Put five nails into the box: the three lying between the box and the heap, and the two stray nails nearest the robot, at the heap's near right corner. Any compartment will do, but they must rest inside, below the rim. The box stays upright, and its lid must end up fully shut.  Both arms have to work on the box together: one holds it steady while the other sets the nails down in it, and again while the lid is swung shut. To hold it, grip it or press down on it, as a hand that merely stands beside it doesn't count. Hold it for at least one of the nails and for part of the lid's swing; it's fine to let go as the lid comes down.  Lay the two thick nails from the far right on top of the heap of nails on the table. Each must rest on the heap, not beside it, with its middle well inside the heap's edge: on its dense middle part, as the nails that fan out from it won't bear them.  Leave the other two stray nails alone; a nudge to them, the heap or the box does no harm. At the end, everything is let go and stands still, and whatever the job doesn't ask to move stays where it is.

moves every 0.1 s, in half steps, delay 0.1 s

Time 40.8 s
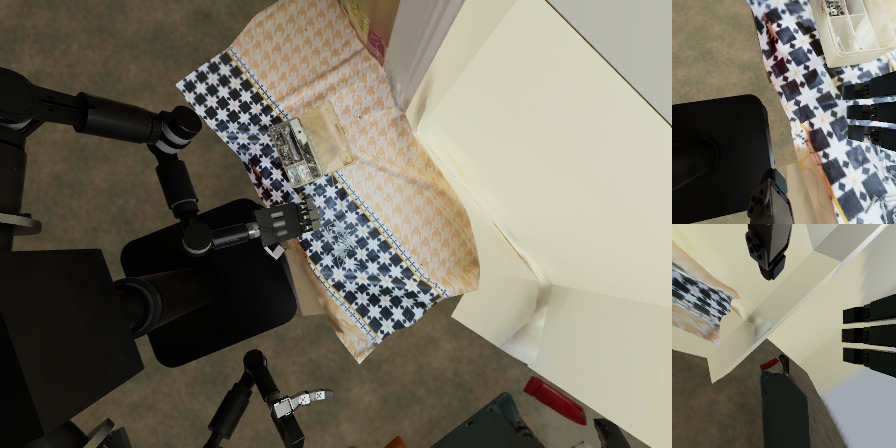C587 R498750132586539534462503593114e416747103 L457788253459591492548529583114e391727308

L493500474500476500500
L493500471498472501500
L493500474498480501500
L496500480500484500500
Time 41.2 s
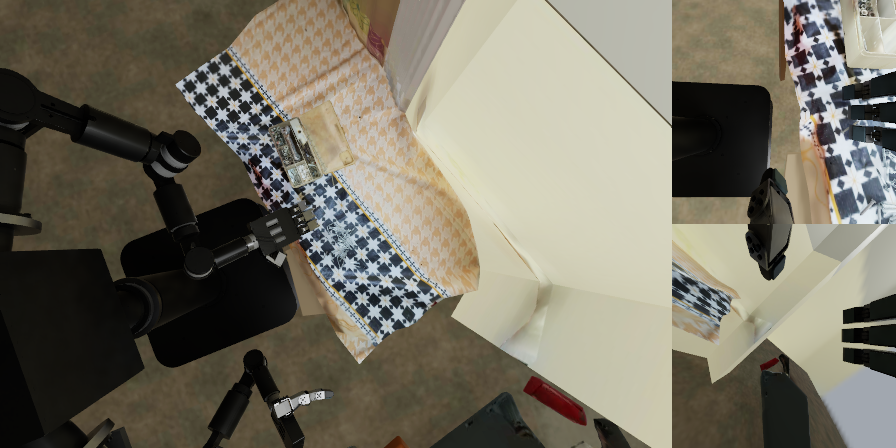C587 R498750132586539534462503593114e416747103 L456789248461591485535529589114e390726295

L497500484500482500500
L497500484501482502500
L498500483501484502500
L497500481498484501500
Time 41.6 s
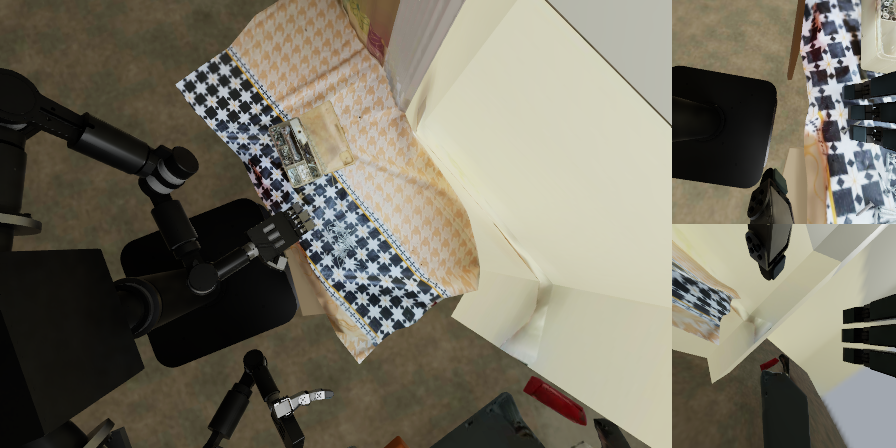C587 R498750132586539534462503593114e416747103 L456789244464591480521529593114e389722283

L497500484498482501500
L498500486500482500500
L498500483500484500500
L502494490501492502500
